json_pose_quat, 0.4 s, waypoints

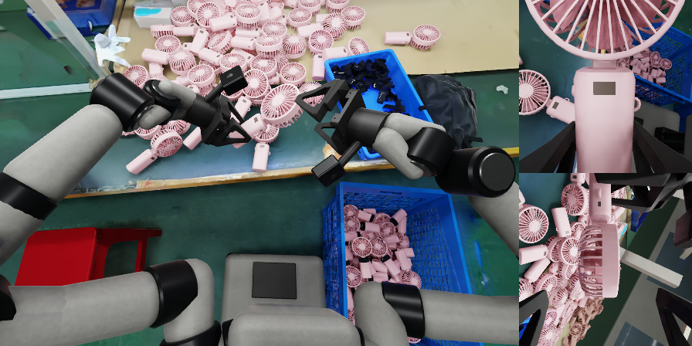R 393 -37 309, 57 68 -47, 7 53 84, 89. L 405 97 229, 4 -72 -69, -93 -27 24, 43. Camera 124 47 678, 38 2 -93, 3 -100 -2
{"right": {"position": [0.393, -0.037, 0.309], "rotation": [0.245, 0.172, 0.840, 0.452], "gripper": 0.089}, "left": {"position": [0.405, 0.097, 0.229], "rotation": [0.316, 0.763, -0.513, 0.236], "gripper": 0.043}}

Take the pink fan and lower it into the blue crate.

{"right": {"position": [0.408, -0.021, 0.297], "rotation": [0.243, 0.178, 0.840, 0.451], "gripper": 0.076}, "left": {"gripper": 0.000}}
